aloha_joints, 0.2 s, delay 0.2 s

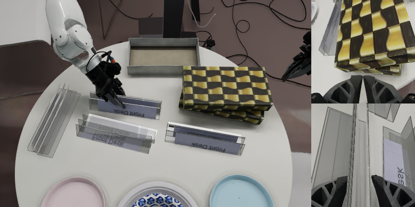R joints -56 -40 40 -75 3 -2 41, 522 -195 36, 44 54 -71, 89 -17 42, 24. L joints 37 -28 -27 -58 -23 -31 -63, 498 330 136, 30 -65 -70, -90 4 -43, 0. Camera 964 -94 803, -50 1 -87, 2 100 0
[0.643, -0.486, -0.467, -1.018, -0.405, -0.538, -1.093, 0.00, -0.982, -0.695, 0.693, -1.309, 0.061, -0.038, 0.719, 0.33]

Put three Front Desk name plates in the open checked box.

[0.643, -0.486, -0.467, -1.018, -0.405, -0.538, -1.093, 0.00, -0.961, -0.713, 0.691, -1.277, 0.058, -0.047, 0.732, 0.00]
